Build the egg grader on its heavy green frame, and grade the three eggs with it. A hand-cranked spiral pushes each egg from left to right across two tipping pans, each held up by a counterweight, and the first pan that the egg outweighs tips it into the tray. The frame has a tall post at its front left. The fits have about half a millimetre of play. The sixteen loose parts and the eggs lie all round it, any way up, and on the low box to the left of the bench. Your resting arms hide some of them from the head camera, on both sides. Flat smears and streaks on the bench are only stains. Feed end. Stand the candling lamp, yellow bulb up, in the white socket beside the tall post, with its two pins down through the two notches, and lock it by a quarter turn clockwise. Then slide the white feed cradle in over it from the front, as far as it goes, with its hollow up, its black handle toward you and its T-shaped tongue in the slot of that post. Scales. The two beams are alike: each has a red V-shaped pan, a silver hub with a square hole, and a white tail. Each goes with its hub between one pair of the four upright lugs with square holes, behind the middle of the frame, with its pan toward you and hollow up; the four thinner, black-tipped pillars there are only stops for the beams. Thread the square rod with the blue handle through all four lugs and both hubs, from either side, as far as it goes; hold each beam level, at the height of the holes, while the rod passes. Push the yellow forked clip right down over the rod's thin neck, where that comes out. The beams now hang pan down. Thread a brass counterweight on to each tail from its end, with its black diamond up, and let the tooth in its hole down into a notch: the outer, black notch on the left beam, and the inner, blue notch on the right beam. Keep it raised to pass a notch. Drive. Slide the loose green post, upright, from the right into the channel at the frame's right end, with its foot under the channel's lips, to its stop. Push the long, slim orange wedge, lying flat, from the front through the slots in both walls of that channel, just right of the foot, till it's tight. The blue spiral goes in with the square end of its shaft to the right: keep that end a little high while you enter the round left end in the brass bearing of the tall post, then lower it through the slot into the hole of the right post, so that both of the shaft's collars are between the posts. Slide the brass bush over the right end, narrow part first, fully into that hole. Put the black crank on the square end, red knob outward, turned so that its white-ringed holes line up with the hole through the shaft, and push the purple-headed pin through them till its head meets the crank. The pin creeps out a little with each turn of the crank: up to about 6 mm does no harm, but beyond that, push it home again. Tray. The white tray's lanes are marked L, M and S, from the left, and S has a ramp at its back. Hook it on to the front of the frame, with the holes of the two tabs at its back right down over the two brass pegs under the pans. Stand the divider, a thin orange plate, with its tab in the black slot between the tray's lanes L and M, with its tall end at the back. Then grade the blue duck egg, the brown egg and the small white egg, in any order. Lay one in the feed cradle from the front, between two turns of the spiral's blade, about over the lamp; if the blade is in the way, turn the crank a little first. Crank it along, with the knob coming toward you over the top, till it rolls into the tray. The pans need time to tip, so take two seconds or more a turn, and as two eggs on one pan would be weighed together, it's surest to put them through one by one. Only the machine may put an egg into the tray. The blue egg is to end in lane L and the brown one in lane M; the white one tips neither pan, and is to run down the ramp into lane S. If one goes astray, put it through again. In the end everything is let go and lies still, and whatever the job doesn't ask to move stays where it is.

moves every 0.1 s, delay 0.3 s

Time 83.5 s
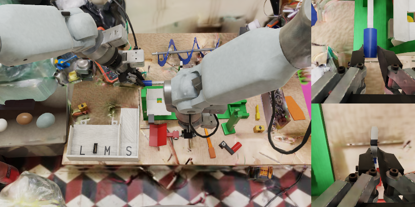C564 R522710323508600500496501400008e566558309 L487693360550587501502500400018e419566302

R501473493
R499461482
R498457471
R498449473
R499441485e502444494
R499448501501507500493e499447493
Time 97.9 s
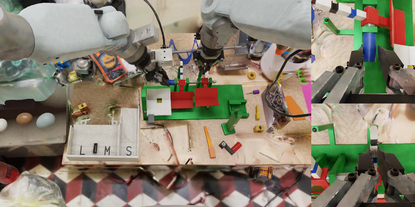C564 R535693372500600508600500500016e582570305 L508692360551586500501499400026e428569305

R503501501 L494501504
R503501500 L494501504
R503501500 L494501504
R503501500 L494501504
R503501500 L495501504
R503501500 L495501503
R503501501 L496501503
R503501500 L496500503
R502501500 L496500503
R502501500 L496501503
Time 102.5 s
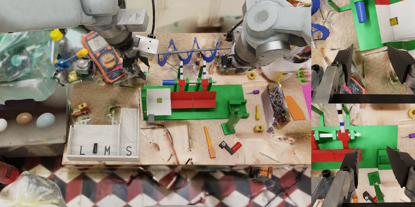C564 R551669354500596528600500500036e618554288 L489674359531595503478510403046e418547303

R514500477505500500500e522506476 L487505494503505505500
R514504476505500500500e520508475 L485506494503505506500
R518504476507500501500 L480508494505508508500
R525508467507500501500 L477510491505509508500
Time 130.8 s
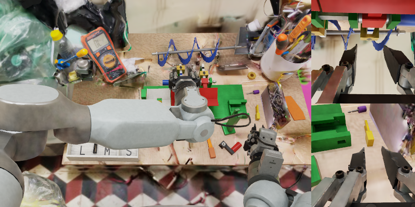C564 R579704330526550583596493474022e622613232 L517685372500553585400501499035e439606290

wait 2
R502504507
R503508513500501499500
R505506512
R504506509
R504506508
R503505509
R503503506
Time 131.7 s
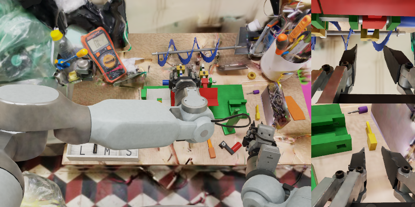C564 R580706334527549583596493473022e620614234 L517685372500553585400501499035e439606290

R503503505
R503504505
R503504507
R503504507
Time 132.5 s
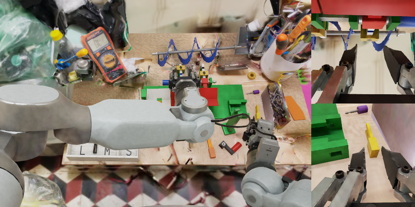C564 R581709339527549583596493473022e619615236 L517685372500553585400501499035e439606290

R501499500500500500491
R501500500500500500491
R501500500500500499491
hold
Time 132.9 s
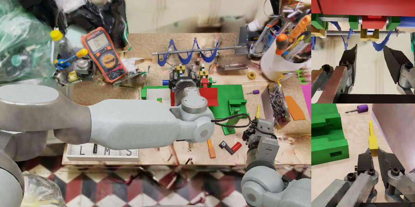C564 R581709339527550582596493473010e618615236 L517685372500553585400501499035e439606290

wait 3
R499486499 L500492489
R498472498 L500485477
R495462498 L499483477497505497500
R494461497 L496484485495508494500
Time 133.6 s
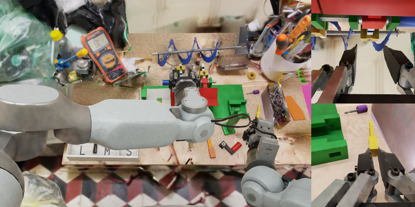C564 R582708338528550582596491473010e620614236 L516685371498553585400500498035e437605290

R493461496 L488484491496508493500
R493461496 L492484492496509492500
R492461496 L491487493495509493500
R492462496e510490491 L490486496496508493500
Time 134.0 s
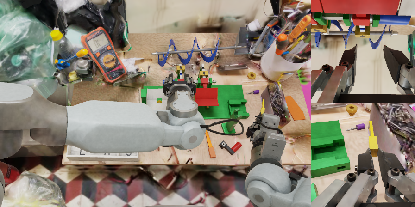C564 R580694337528550582596491473010e625609235 L513680364508557582400506506035e426601289

R494473497e506494491 L495488497497506495500
R494474497499497499491 L492488496496507495500
R494469496498495496491 L490485495495510492500
R494469499499496497491 L485486498496508493500
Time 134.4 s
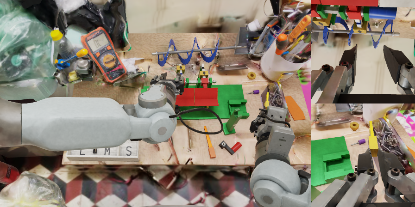C564 R578680336527550582596492473010e629604233 L509677361522561576402515516035e411594285

R491482503497492494491 L486485496495509492500
R492493505495487489491 L486483493493512490500
R493497506494486488491e505492502 L477481496493512490500
R493500506494486487491e504494502 L479480496493513490500
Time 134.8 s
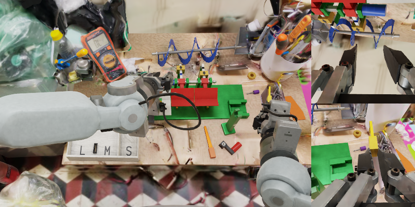C564 R575671335524551583597484482010e632600233 L505673358539564566408528527035e399586280

R493500507494487488491 L478481496493513490500
R494501506494486488491 L475482499493512490500
R494500507494486487491 L475483498493511490500
R494500507494486487491 L475483499493511490500
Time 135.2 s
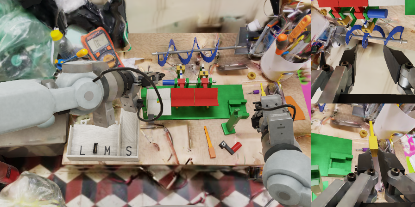C564 R572671337517555582594465504010e634597235 L497667354560564549420545540035e387577272

R492500508495486488491 L476484499493511491500
R494500507495486487491 L475486500494511492500
R494502506495486487491 L478489499495510493500
R495501507496486487491 L478492500495508494500
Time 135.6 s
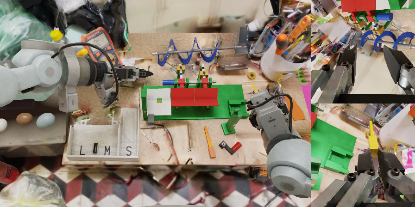C564 R569671340510559580583450526010e635594239 L489660351576558529436561547035e383572268

R495502507496486487491e503482521 L483492499495507494500
R495502507496486487491e502480524 L484492499496507495500
R495500508496485487491 L490496500498504498500
R495501507496485487491 L495499503
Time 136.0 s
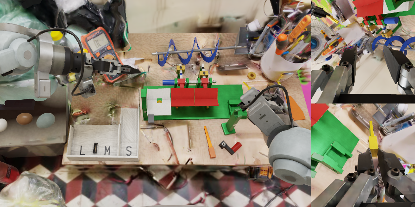C564 R566672342506564577565439546010e635588246 L482655349585550514450571550035e383570270

R496500508497485487491
R494502507497484486491
R494502507497484486491e484457545
R494501507497485487491
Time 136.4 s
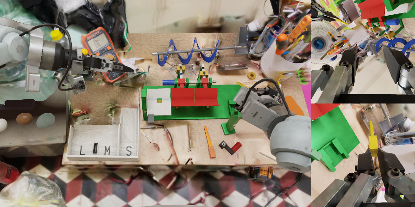C564 R563673345501567574542432561010e634576260 L480655350587549510453573550035e384570271

R495501508497485487491
R495501507497485487491e477465534
R495500508498484487491 Le501494504
R494501508498484487491 Le501493505
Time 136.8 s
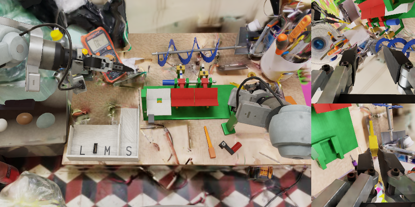C564 R560674347498571571514430570010e628562276 L480654350587549510453573550035e384570271

R495503507497485487491e469469529
R494501508498485487491e462467531
R494500509499484487491
R495502507498484487491
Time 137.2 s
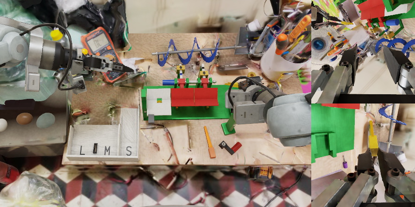C564 R557675350495574567485433573010e618550287 L480655349586549510453573550035e384568272

R495502507498485487491e458473521
R494501508499484487491e453473521
R494501508498484487491
R495502507498484487491
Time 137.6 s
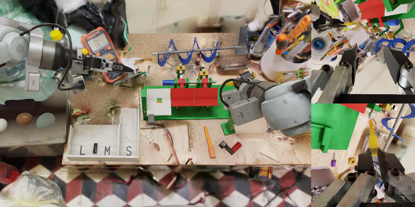C564 R554675353494577564458440568010e603539297 L480655349587549510453573550035e384568272

R494501508499484488491 Le501495504
R494502507498485488491 Le502494504
R495502507498485487491e465489506
R493501508499484488491
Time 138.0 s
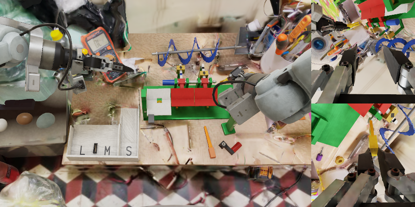C564 R551676356493579561433451556010e587531303 L480654350587549510453573550035e384568272

R494502507499484488491
R495502507498484488491
R494501508498484487491e488498501
R495501509499484487491e495500500
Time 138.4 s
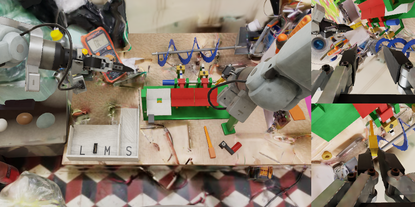C564 R548677358494582557415466540010e574527305 L480654349587549510453573550035e385567273

R493501508499487490491
R493503504498488491491
R496502504499490493491e500502501
R497501505499490492491e507503501
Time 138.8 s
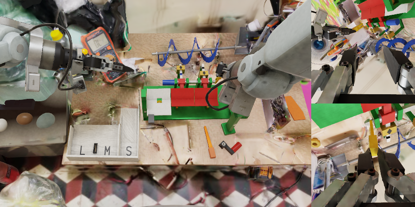C564 R546677361496584554403482519010e568526305 L480654349587549510453573550035e385567273

R496502504498491492491 Le502495504
R493502504499490493491 Le502495504
R497501503500494496491e502502501
R502501501e510502500
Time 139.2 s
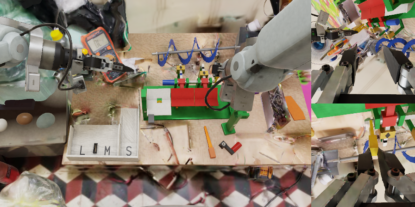C564 R544678363498585552400494505010e566526306 L480654350587549510453573550035e385566273

R501501498
R499502497
R500502498
R500501498
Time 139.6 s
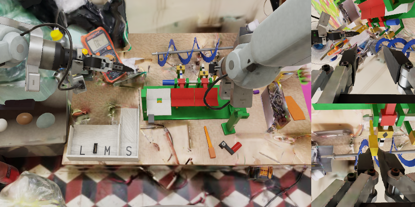C564 R543677364498585552400498499010e565526306 L480654350587549510453573550035e385565274

R500501498
R500501498
R500501498
R500501498
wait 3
R501504500
R501507501500500499491
R501505501e516510502
R500503502e523510501
R500503501
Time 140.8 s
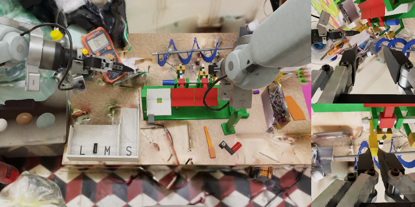C564 R543678364498586552400498499010e566527306 L480654350587549510453573550035e385565274

R498504500
R499503501e518510500
R500503501e524512499
R500504500
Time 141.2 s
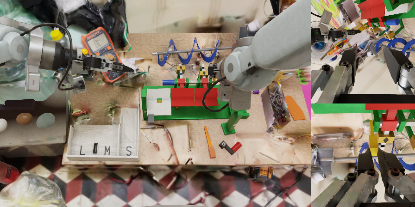C564 R543680364499586552400499499010e572531306 L480654350587549510453573550035e385565274

R500504500
R500504501e513510499
R500506501e517514499
R500508500
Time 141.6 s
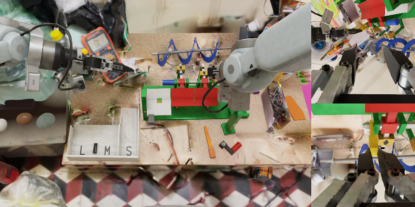C564 R543681364499586552400499499010e578535306 L480654350587549510453573550035e385565274

R500506500
R500506500
R500507500e511513499
R500507500e514514498
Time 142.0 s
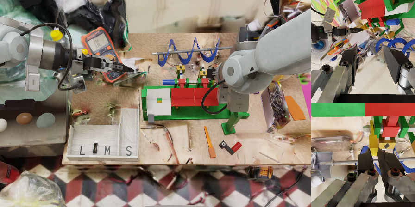C564 R543683364499586552400499499010e581538306 L480654350587549510453573550035e385565274

R500504500
hold
hold
R500500500
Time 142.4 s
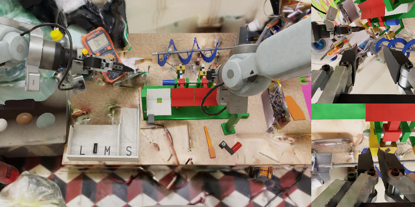C564 R543685364499585552400499499010e584542306 L480654350587549510453573550035e385565274

hold
Re505503499
Re505503499
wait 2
R500500500500500500514
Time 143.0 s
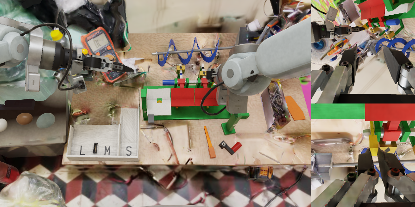C564 R543685364499585552400499499009e585542305 L480654350587549510453573550035e385565274

R500500500500500500510
R500500500500500500508
hold
hold
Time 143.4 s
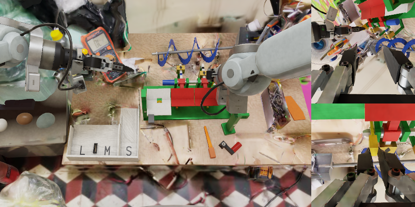C564 R543685364499586552400499499017e585542305 L480654350587549510453573550035e385565274

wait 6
R501487492
R501475484500501500500
R506481488498508501506
R511495493496515503506
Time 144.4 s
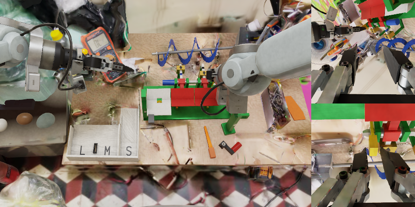C564 R544684363499586552400499499018e586541305 L480654350587549510453573550035e385565274

R515503499496518503500e516512496
R518507502496519503500e516515496
R518509503496520504500
R519508504496520504500
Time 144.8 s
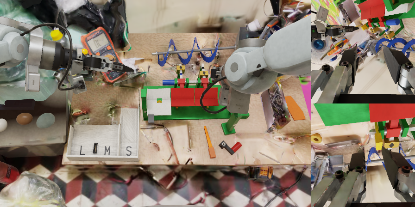C564 R548680359506588548401497517023e590539303 L480654350587549510453573550035e385565274

R519508504497520504500
R520508504497520504500
R520509503496520503500
R520508504496520503500
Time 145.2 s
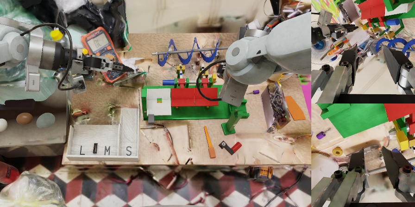C564 R555684360513591539411494544024e595545302 L480654349587549510453573550035e385565274

R519509504496520504500
R520510504496520504500
R519512504496520503500
R518512504496520503500
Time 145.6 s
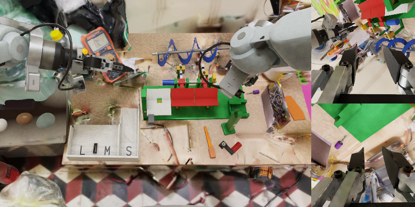C564 R563687360518594528427493568024e598550301 L480654349587549510453573550035e385565274

R518512504497520503500
R519512504497519503500
R512508503498512502500
R510507503498510501500
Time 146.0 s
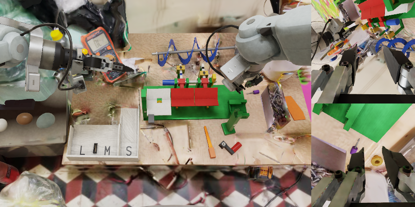C564 R569692360520596518446495584024e599555300 L480654349587549510453573550035e385565274

R508507502498511502500
R510507502498511502500
R507505502498508501500
R507504502499507501500
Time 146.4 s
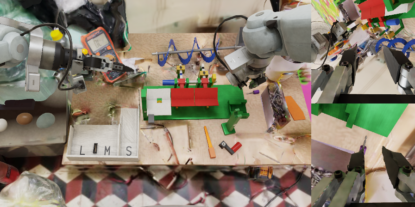C564 R574696360519598510464497593024e600560300 L480654349587549510453573550035e385565274

R504504501499506501500
R505505501499507501500
R506505501499507501500
R505504501499506501500
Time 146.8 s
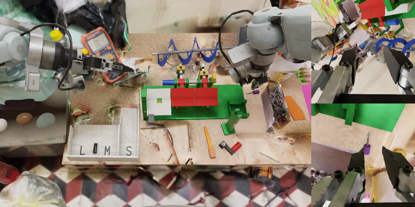C564 R577698361518598506474499597024e599563299 L480654349587549510453573550035e385565274

R502502501499503500500
hold
R498500501
hold
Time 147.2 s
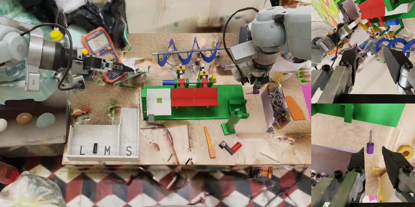C564 R579699361518598503481500598024e599565299 L480654349587549510453573550035e385565274

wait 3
R500509499
R502516499
R502514499
R502511500
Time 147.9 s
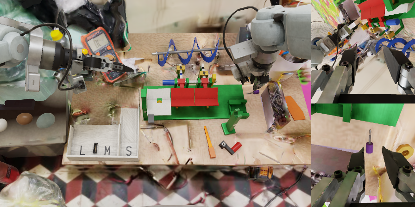C564 R579700361518598503481500598024e598566299 L480654349587549510453573550035e385565274

R502510501501501501500
R502511500
R502507501
R502505502
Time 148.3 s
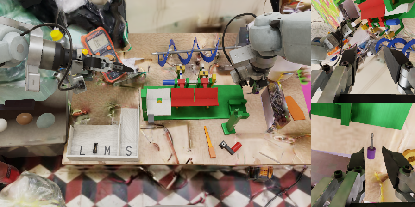C564 R579705361517598503482500598024e597570299 L480654349587549510453573550035e385565274

R500506502
R500508501
R501508500
R500504501
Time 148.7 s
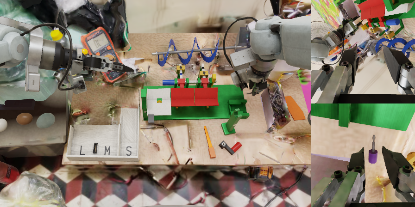C564 R580708361517598503482500598024e596572299 L480654349587549510453573550035e385565274

R500501501500500500476
R499500501500500500476
R499500501500500500484
hold
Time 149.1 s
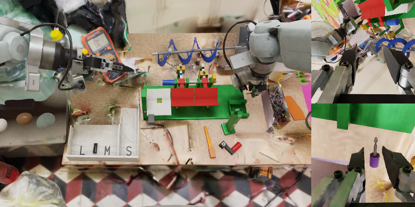C564 R580710361517598503482500598016e596574299 L480654349587549510453573550035e385565274

hold
hold
hold
R499486500
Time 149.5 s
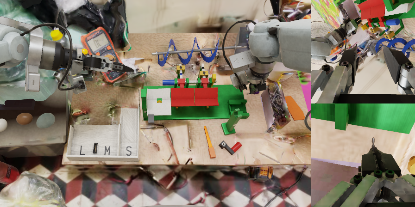C564 R580710361517598503482500598003e596572299 L480654349587549510453573550035e385565274

R499472500
R496454502
R493446501
R489442501
R489441501
R492460494501508500498
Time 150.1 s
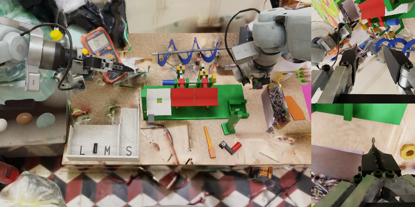C564 R579698360517598502483501598003e600565299 L480654349587549510453573550035e385565274

R494479488501516500498
R497501481500519500498
R498509483500519500498
R500515481499519500498
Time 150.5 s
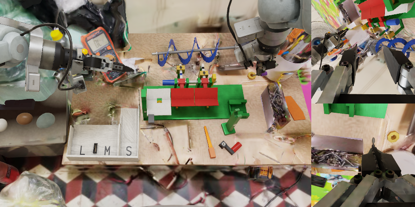C564 R576679358518598501494500600003e605553297 L480654349587549510453573550035e385565274

R501515481500520500498
R503514483500520499498
R509511485501520497498e467469515
R512512485501519497498
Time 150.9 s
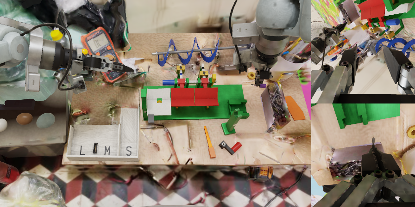C564 R573684350514599495523502597003e604552298 L480654349587549510453573550035e385565274

R509513484500518497498
R505514483499519498498e482495507
R505513484500518498498
R506513485501519498498
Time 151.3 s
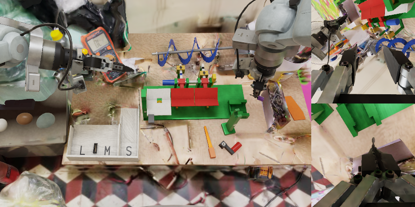C564 R574690344513599491551501586003e595545302 L480654349587549510453573550035e385565274

R504514481500520499498e497503501
R504515480499519499498e498505501
R504515482499518499498
R503515482499519500498
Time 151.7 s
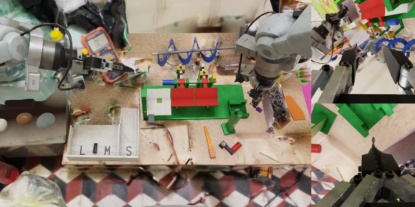C564 R574695337511599488574500567003e592545303 L480654349587549510453573550035e385565274

R502514482500519500498
R501509489500511500498e490498504
R500507489499509500498e484495506
R504505492500509498498
